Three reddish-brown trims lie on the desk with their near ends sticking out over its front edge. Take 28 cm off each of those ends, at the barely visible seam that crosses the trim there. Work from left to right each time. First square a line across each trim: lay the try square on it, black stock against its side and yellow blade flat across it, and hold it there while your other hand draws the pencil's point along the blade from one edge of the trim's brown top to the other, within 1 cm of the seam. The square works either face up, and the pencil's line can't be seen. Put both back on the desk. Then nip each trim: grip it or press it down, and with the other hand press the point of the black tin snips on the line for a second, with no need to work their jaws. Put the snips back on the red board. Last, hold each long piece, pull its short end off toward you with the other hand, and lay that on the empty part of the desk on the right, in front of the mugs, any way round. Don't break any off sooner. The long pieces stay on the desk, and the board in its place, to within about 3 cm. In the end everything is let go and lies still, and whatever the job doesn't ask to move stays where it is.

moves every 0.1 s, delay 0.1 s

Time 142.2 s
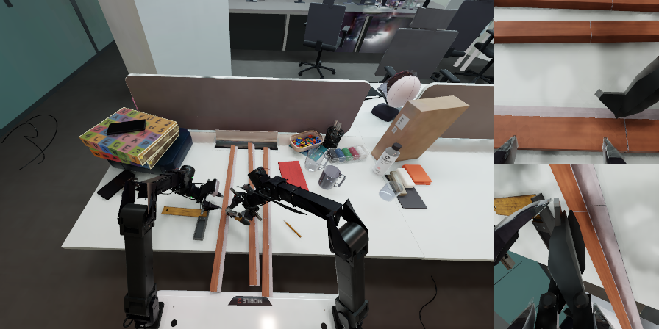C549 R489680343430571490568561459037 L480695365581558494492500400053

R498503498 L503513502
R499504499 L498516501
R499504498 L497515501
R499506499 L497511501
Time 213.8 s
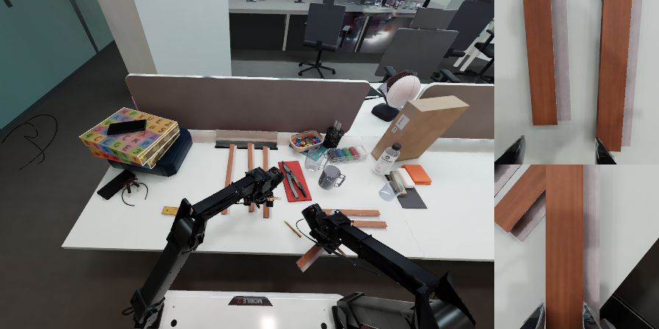C549 R578690322538590524559497419024 L514687360501596528600501494043

R532500507500516500490 L480488503
R525500506500512499490 L485489502
R525500506500512499490 L494492503
R532500507499516500490 L500496501
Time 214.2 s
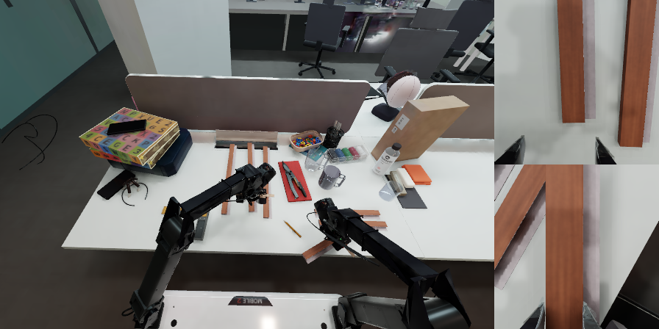C549 R587690324541590517544497410024 L507684361501596529600500494043

R526500506500513500490 L502497499
R525501506500513500490 L501497500
R530501506500516500490 L500497501
R525500505500513499490 L500498501
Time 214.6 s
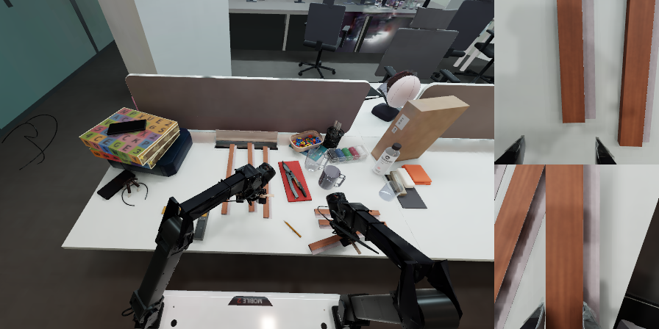C549 R598690326543590509526497404024 L507684361502596529600500494043

R526500506500513499490
R530500506499515500490
R527500504499513500490
R519507502499510500490
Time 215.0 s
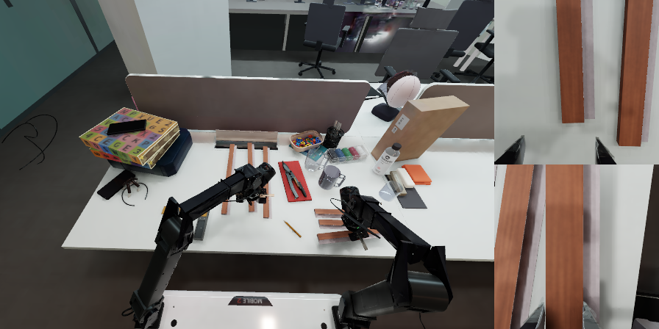C549 R608690329545590501508497400024 L508683361502596529600500493043

R515512502499508500490
R514513503500507500490
R511508504500505499490
R506508502500503499490
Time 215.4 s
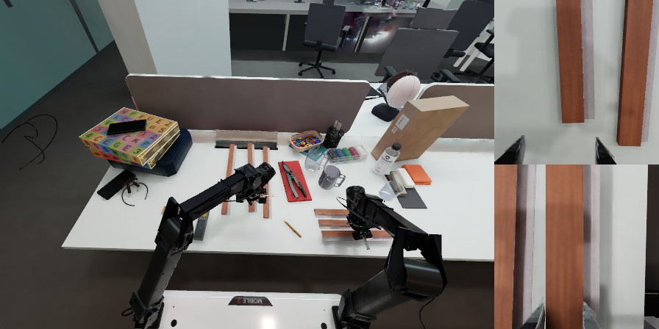C549 R614694330544590496498496400024 L508683361502596529600500493043

R503509501
R502509500
R502509499
R502509499
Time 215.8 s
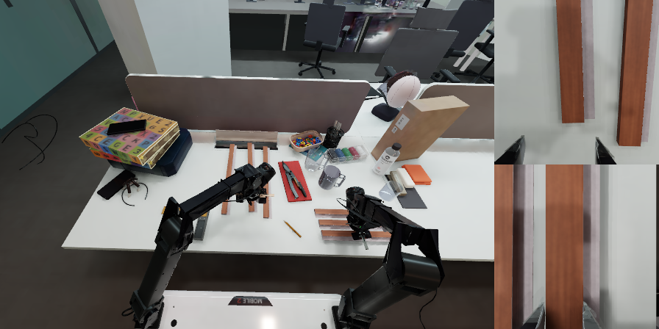C549 R615697331544590495496497400024 L508683361502596529600500493043

R502509499
R502507499
R502504499499500500516
R502502498499500500516
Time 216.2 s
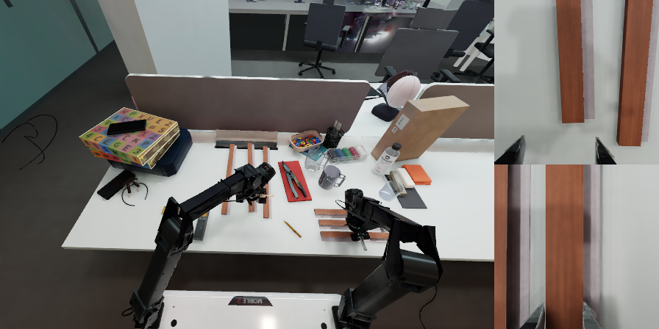C549 R615699331544590496496497400025 L508683361502596529600500493043

R501501498499500500512
hold
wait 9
R500480500
R500460500
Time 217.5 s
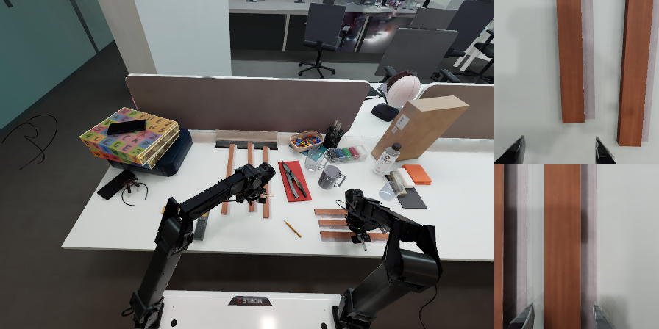C549 R615699330544590495496496400038 L507683361502596529600500493043

R501446501
R500446499
R499467497
R499487497
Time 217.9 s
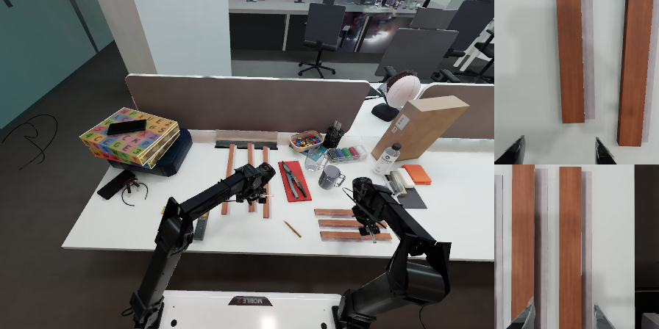C549 R615682331544590495496497400038 L507683361502596529600500493043

R500499498
hold
hold
hold
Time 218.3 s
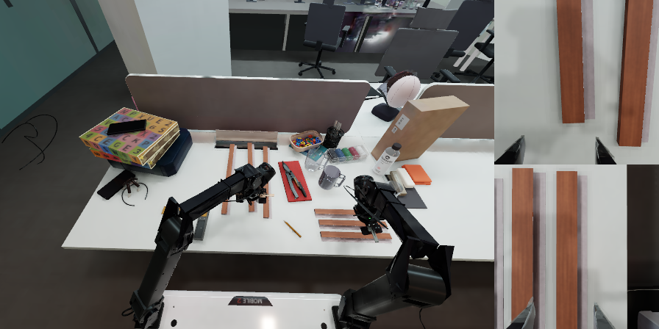C549 R615680330544590494496496400038 L507683361502596529600500493043

hold
hold
hold
hold
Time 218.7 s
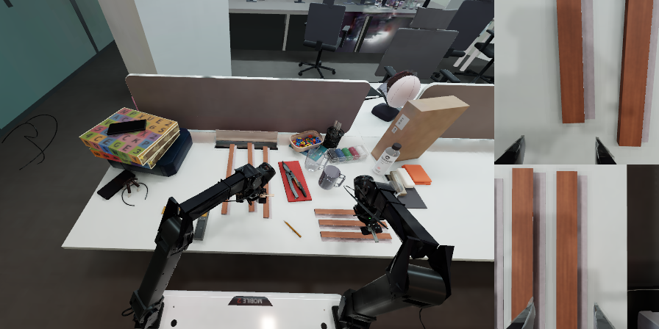C549 R615680330544590494496496400038 L507683361502596529600500493043

hold
hold
hold
hold
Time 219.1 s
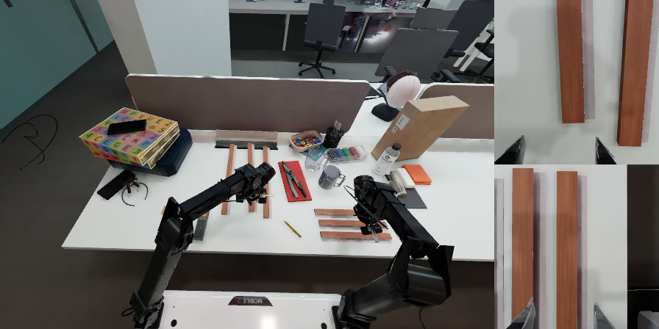C549 R615680330544590494496496400038 L507683361502596529600500493043

hold
hold
hold
hold
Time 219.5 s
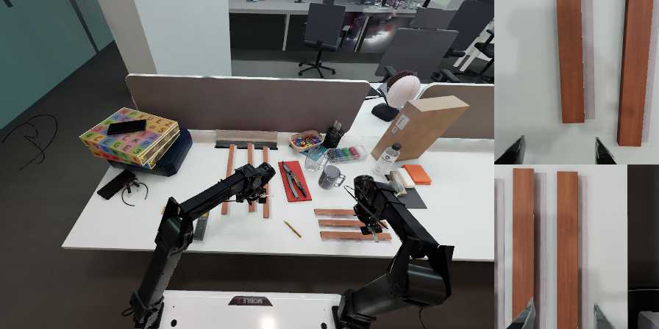C549 R615680330544590495496496400038 L507683361502596529600500493043

done
